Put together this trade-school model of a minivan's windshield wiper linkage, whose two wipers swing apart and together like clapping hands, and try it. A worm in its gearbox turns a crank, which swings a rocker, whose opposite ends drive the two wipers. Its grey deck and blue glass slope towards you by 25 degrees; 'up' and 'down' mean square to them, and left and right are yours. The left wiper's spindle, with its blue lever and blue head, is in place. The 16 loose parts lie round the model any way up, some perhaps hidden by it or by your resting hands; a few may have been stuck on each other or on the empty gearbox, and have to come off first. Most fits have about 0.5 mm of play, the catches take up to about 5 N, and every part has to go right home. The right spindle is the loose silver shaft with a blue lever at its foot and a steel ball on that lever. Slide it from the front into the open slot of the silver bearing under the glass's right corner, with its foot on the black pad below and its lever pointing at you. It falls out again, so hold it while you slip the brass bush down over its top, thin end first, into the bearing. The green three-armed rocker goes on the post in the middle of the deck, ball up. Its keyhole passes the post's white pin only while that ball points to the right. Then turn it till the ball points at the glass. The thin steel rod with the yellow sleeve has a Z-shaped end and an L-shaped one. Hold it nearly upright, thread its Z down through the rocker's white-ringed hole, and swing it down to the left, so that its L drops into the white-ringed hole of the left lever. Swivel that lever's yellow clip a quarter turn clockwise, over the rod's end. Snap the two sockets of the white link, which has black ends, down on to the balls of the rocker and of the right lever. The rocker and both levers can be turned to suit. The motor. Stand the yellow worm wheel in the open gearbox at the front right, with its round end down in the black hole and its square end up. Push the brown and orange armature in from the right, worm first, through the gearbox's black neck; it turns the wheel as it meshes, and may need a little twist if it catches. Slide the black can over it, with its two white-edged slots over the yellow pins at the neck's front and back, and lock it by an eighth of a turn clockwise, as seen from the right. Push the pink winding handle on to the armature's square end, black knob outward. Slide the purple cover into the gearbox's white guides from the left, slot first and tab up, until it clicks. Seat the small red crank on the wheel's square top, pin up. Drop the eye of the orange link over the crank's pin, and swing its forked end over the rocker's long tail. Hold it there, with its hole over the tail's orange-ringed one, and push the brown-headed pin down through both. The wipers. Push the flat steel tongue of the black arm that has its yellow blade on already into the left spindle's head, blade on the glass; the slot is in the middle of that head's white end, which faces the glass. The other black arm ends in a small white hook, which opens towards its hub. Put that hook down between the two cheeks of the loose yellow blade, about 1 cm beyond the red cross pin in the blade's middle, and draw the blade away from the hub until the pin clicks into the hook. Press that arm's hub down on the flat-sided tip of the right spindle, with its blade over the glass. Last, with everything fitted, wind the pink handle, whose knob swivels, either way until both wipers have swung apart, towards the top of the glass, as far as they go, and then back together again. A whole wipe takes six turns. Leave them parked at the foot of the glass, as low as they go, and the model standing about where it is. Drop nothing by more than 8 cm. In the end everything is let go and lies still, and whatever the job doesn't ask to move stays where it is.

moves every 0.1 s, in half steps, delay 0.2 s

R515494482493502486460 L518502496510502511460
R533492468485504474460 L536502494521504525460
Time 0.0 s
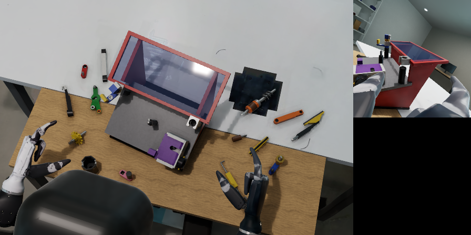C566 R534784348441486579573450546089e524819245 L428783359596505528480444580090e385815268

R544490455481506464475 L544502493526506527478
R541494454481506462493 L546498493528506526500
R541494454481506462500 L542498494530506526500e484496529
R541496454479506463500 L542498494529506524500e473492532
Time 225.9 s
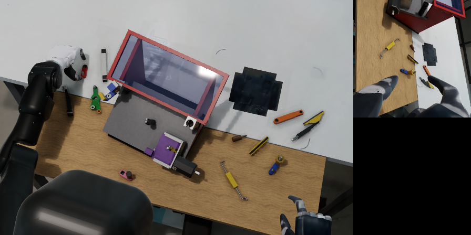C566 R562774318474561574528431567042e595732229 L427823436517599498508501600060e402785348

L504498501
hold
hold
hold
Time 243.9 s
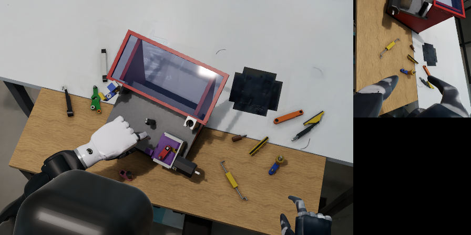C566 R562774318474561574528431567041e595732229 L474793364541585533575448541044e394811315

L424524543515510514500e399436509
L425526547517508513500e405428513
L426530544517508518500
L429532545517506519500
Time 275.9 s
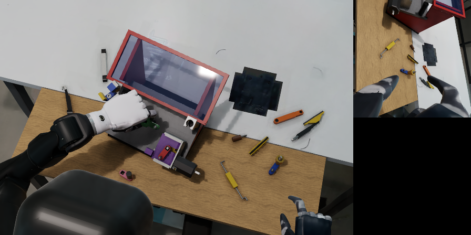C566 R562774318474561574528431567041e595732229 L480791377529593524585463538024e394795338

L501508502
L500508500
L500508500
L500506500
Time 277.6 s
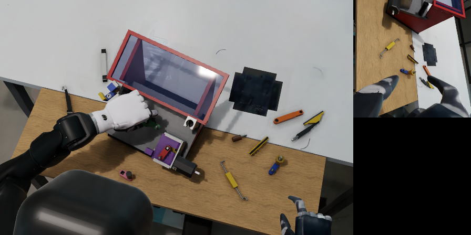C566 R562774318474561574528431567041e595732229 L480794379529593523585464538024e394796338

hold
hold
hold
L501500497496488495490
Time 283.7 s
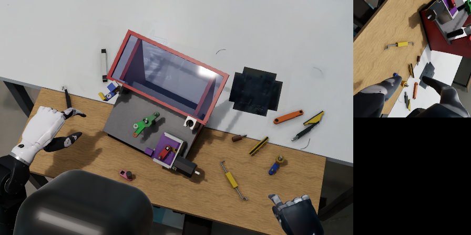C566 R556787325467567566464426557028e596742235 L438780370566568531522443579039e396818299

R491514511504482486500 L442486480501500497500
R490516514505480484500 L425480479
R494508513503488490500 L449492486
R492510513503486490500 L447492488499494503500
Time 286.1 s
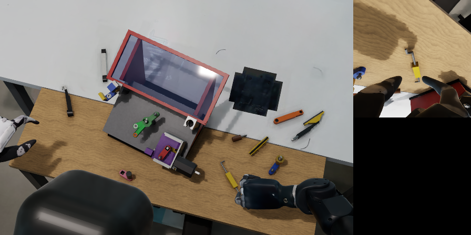C566 R544817338477585548406493467028e591746280 L414775363565568535518442580039e376811288

R477494537511482490500
R483508518502490495500
R489512510e484492529
R492512507e486492526
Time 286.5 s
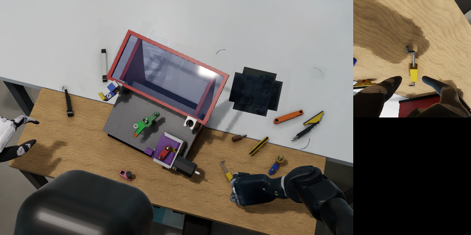C566 R541819342479585548411504455028e587743289 L414775363565568535518442580039e376811288

R489502518
R488500521
R489510512
R492506507
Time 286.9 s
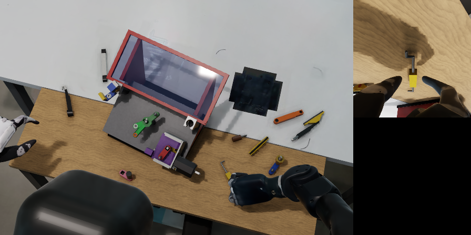C566 R541822343480586547411504454028e585743293 L414775363565568535518442580039e376811288

R494502502e495496510
hold
R497496503
R494494508
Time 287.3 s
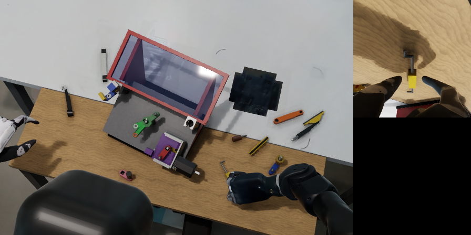C566 R540824343480586546411504454028e584744295 L414775363565568535518442580039e376811288

R497496503
hold
hold
hold
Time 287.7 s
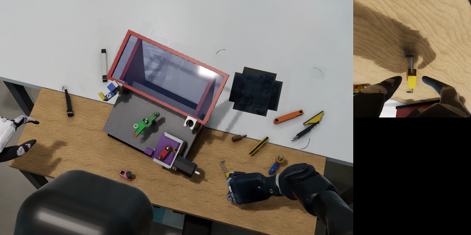C566 R540823344479586547411504454028e583744295 L414775363565568535518442580039e376811288

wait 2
R498506505501500502500
R494510508
R494516508499500503500
R491518505498498505500
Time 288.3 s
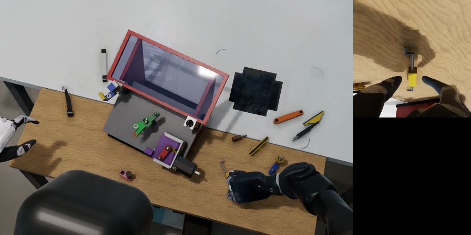C566 R540823346479585548411504454028e583744296 L414775363565568535518442580039e376811288

R493514504
R492514503
R495512504497498503500e488506515
R495512504e488504515
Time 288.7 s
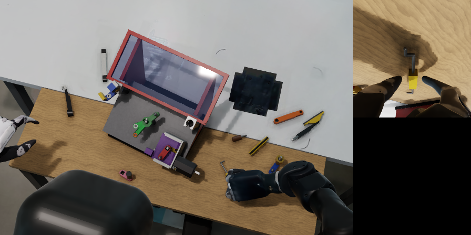C566 R539825347477585547412502453028e581746297 L414775363565568535518442580039e376811288

R494508506
R491502505
hold
hold
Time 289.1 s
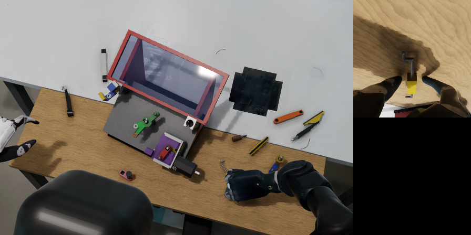C566 R538827347475585546412500453028e580748299 L414775363565568535518442580039e376811288

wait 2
R501502502500500500493
R503506501500500500493
R502504499500500500492
R499502498500500500495
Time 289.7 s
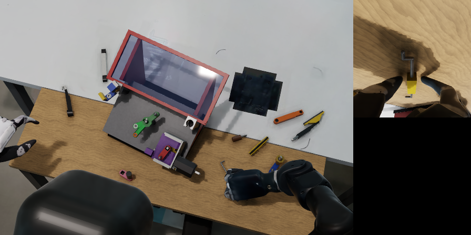C566 R538827348475585546412500453023e580748299 L414775363565568535518442580039e376811288

hold
hold
hold
hold
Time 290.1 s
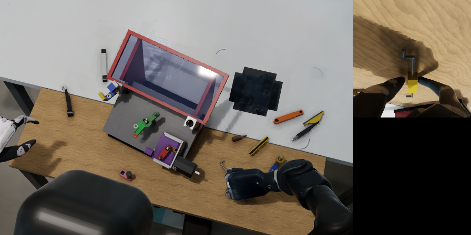C566 R538827348475585546412500453016e579748300 L414775363565568535518442580039e376811288

R502502499500500500486
R502502499500500500486
R500502500500500500493
R500500500500500500493
R502500499500500500493
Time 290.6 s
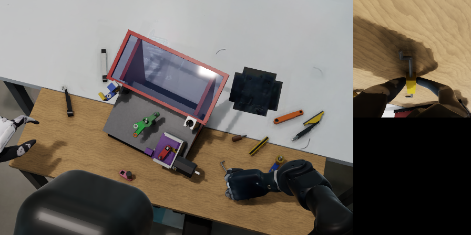C566 R538827348475585546412500452011e580747299 L414775363565568535518442580039e376811288

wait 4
R500492500
R500484500
R500470500
R501456504
R504466507
R506482506
R503494503
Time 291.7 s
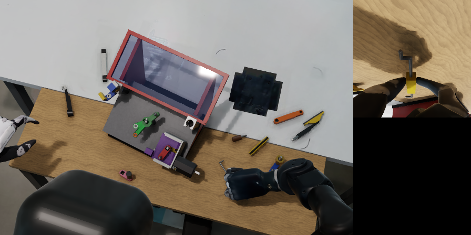C566 R537823347474585546412499452011e581745299 L414775363565568535518442580039e376811288

hold
R501496502
hold
hold
hold
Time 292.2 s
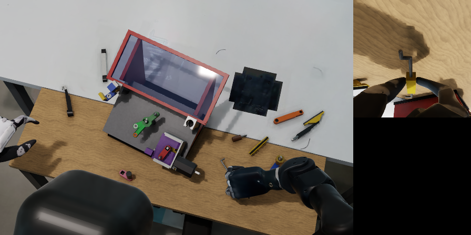C566 R538821347474585547412500452011e581744298 L414775363565568535518442580039e376811288

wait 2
R490480501509502501493 L520496495516506503491
R477460501517506501493 L537494492530512509491
R466444501527504510493 L547496488534512507500
R461438503533500516493 L549496488534514505500
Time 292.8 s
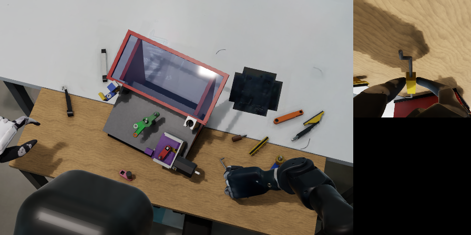C566 R535819348476583551411502454011e582742296 L417774362564566539523435572033e378813287

R461444498534500518493 L549496490534514505500e522512484
R460450495532498519493 L547498490534512507500e509506484
R477474493517500513493 L533504491518508504500
R475474494517500511493 L531504492516510505500
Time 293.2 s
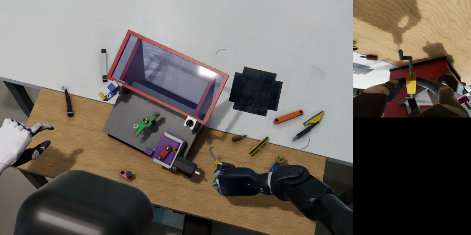C566 R527807349467566567411503454011e586739291 L425772360564559549531422554032e383815285

R461460498529500516493 L539498491528512507500e454478484
R469470496521498512493 L531502492519510506500e446474485
R471476491517498511493e509534476 L532510487516512509500
R461460498527500516493e510546473 L537504490527510510500
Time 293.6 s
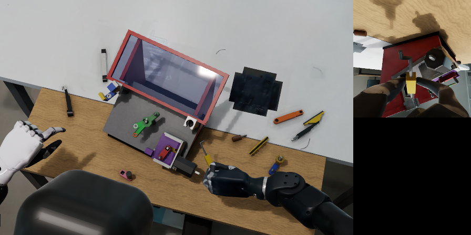C566 R520798349461550577411502454011e588742288 L432771357566552554538415536032e379814284

R475486488513500513493 L530502490519510506500
R473496482512498511493 L532504489517512507500e470480510
R459464497527498516493 L539500491529512509500e471480520
R467470496518498515493e498552482 L531502492519510506500
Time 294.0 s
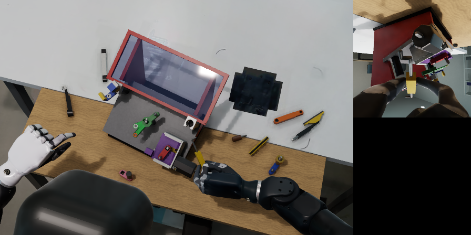C566 R515792350458536583411502454011e589747285 L437771356567547558542412522032e374811284

R464476493517498513493e495564480 L532500493519510506500
R458486487520498516493 L539496491530512507500e492490532
R463498485511498513493 L533496491521510506500e482484529
R460478495516498516493 L533498493519510506500
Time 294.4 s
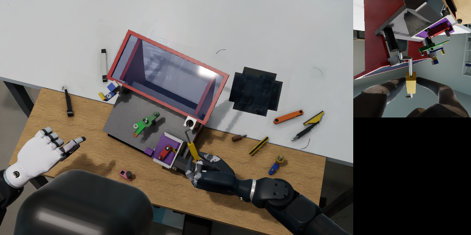C566 R509782351455516588411503454011e588754283 L443771354568540561548412505032e371808287

R453456499527498518493e478570497 L539496491530512509500
R461470496520496514493e478570491 L532496493521510506500e491486535
R458498487511496513493 L533494493520510504500e486482539
R452488489518496515493 L541496490530512509500
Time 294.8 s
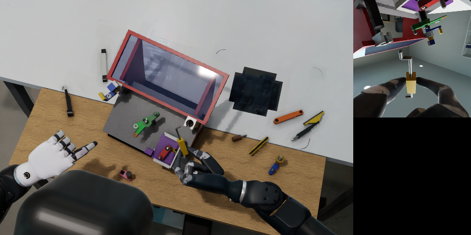C566 R502773352454495589411502455011e586762283 L450771353570533563551415487032e370807293

R453464499524496519493e460570507 L551494487535516509500
R454464497522496516493e457574504 L551490489537516509500e504484562
R466500493508496510493 L553490488537516509500e500476568
R480516490498496505493 L551490489537516510500
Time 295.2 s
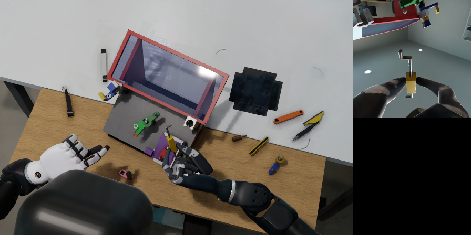C566 R496766352455477586411502454011e581772284 L457770351574524563554423466032e370805301

R492508494 L551490489537516509500
R497502497e484536484 L551488489537514509500e511472570
Re481542481 L552490486537516509500e508462573
R491516492 L550490485537516510500
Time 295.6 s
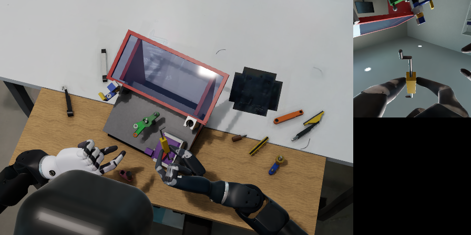C566 R493766351454475585412500453011e578778284 L467769349578513561554438443032e372802312

R494510496 L547490490537516509500
R506492504 L545488491537516509500e520458571
R505494502e483530487 L545490495530512507500e517454568
Re480534486 L537492498523508505500
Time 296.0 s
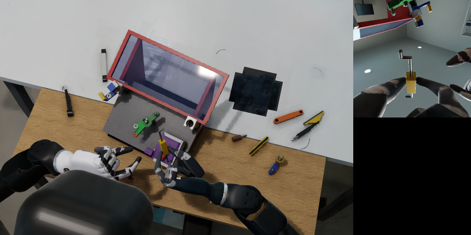C566 R492768350454476586412499452011e576783282 L476768346584504555551458425032e375797324

R494510496 L532494500516506505500
R497504497 L520496497510504503500e508476529
R505494502 L517498501e505476526
R505494502e487520492 L515502506
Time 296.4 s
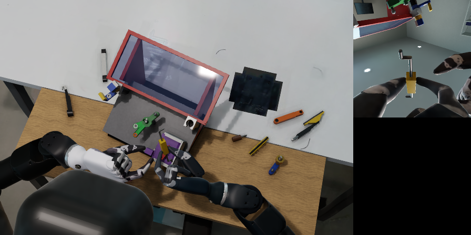C566 R492769350454476585412499452011e574786280 L482767346586499551548470418032e378791333

Re487522492 L515500507
R495506498 L515500507
L517500507
R503496503 L517500507e510486518
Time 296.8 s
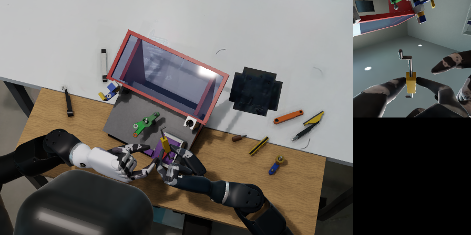C566 R492768351454475585412499452011e572788280 L485767347587499550548472417032e379788336

R503496503 L511500502e505486515
L504502501
hold
hold
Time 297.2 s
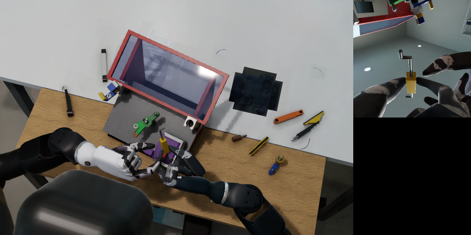C566 R492768351454475585412499452011e572788280 L487767347587499550548472417032e381787338

hold
L508500506
L514500510
L516498509497502499500
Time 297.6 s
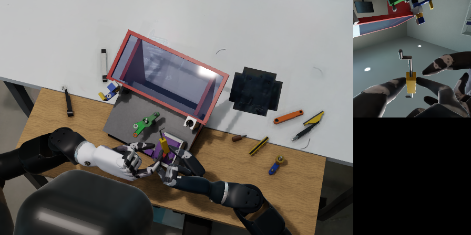C566 R492768351454475585412499452011e572789280 L487767348587499550548472417032e382787339

L517498507
L515498506
L514498504e509490514
L514500504e509488514
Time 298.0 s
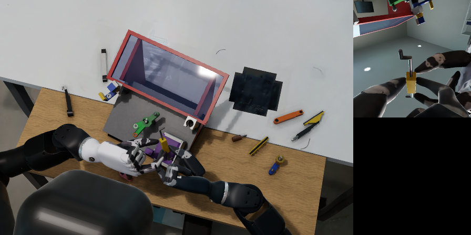C566 R492768351454475585412499452011e572789280 L489767350586499550548471417032e384787340

L512500504
L508498506
L504498501498500501484
L504498499498500501484
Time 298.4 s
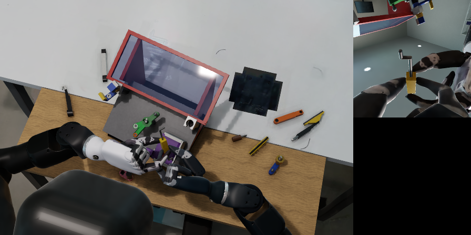C566 R492768351454475585412499452011e572789280 L492767352587500550547471417032e385786342

L503500497498500501494
hold
hold
hold
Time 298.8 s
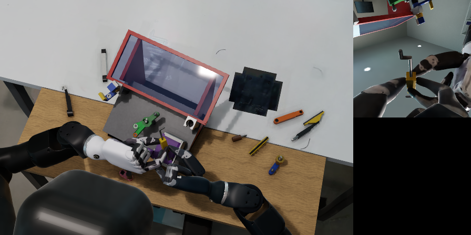C566 R492768351454475585412499452011e572789280 L492767352587500550548470417016e385785342

L502500499500500500486
L500500500500500500486
L500500500500500500493
L500500500500500500493
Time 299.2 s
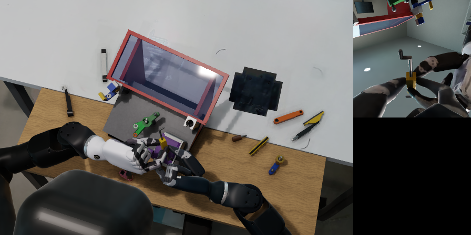C566 R492768351454476585412499452011e572789280 L492767351587500550548470417012e386786342

L500500500500500500493
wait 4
R502500499500500500525
R502500499500500500525
R500500500500500500514
hold
hold
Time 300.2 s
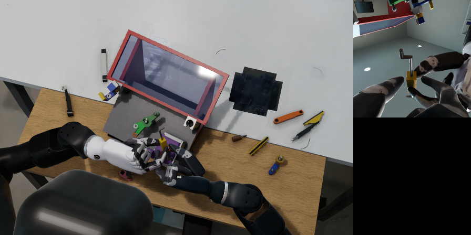C566 R492768351454475585412499452025e572789279 L492767351587500550548470417011e386786342

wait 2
R506504492
R509506482
R508506487
R509504489
R508502487
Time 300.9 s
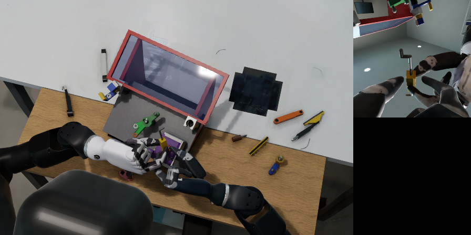C566 R493768349454476585412499452025e572789278 L492767351587500550548470417011e386786342

R509504484e497514478
R510506486e497516478
R506512485
R503512484
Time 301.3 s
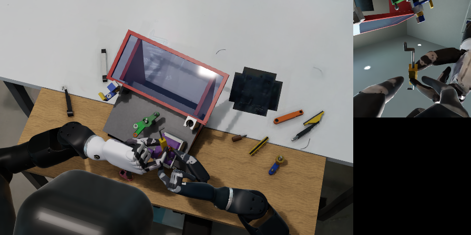C566 R495768347454474585412500453025e573790275 L492767351587500550548470417011e386786342

R503506490
R501504496
hold
hold
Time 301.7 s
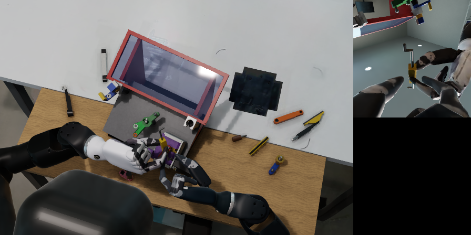C566 R496769345454475585412499452025e573791272 L492767351587500550548470417011e385785342

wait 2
R518504483497502503512 L479508518512492504493
R533508468496502506512 L459514535523482507493
R540512469486506515507 L443516549529476509493
R537512479476508523500 L439518550529474509493
R521510488482506517500e488524460 L460512533517484507493
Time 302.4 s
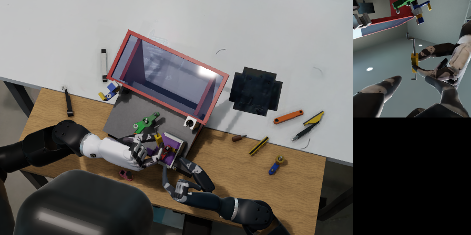C566 R499770341455476586412495453034e574791268 L488768355583497555554480418011e382784342

R524510490485508518500e483526457 L462512532516484505493
R526512485477506527500 L453512541525480506493
R517512488483504518500 L462510532516484505493
R524510490482508517500 L462512530517484507493
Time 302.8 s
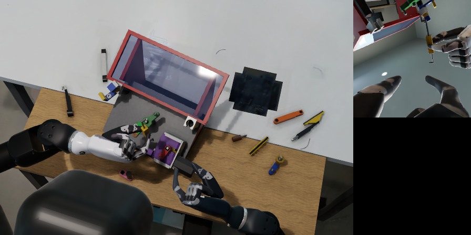C566 R505770338463481591412474459034e574794259 L479771364575490566566498425011e374781338

R534504488479510524500 L458514538524480509493
R541508484476510529500e487516443 L463526534517484507493
R540512482474510530500e484516442 L476534523507490502493
R535518480472508531500 L489524512
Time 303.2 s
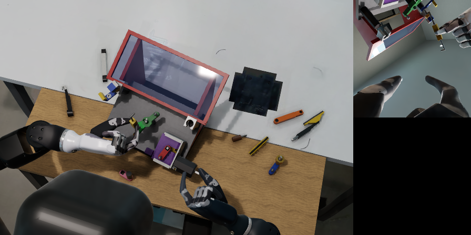C566 R512769337471486595416457468034e573796251 L472774370568485572574510433011e369780335

R535516480472508529500 L496510501
R541512484474510528500
R540512482474510528500
R540512482474510528500
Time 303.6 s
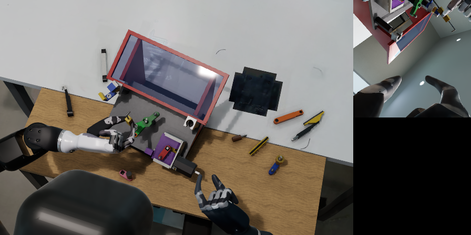C566 R518770334477496597425437480034e572797243 L470778372565486574576510435011e368781333

R540510480474510528500e491498448
R540510482476510527500e490498451 Le504512494
R535514480474508528500 Le506514494
R536514481474508528500
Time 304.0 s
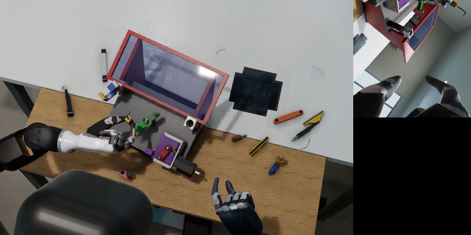C566 R527770331484508598438421496034e571796234 L470777372566485574575510435011e368781333

R538510481474508528500
R538510481474508528500
R540508482476510527500e492490458
R540510482476510527500e488492460
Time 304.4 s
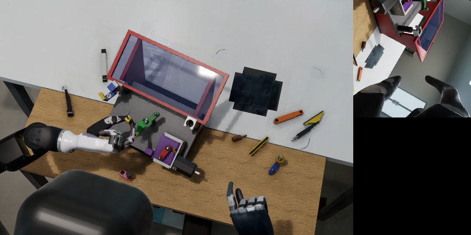C566 R533772328485522596456411514034e571793226 L470777372566484574575510435011e368782333

R533514480474508530500
R533514480472508529500
R538508483474510528500
R538508483475508525500e494488470
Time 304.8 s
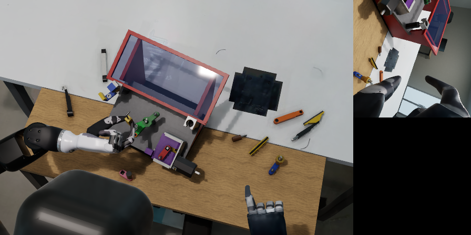C566 R543773325485537592479408533034e570791219 L470777372566485574575510435011e368782333

R537508483475508525500e490494472
R531512481474508530500
R531510481474508530500
R535506484477508525500
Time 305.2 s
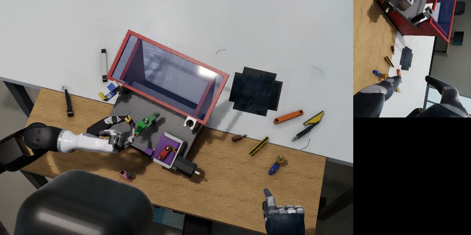C566 R550773323483547587497412547034e571788215 L470777372566485574575510435011e368783333

R527508487481506519500e494498487 Le505510496
R524506490484506516500e487510492 Le505510496
R509508495490504514500
R505506496493502511500
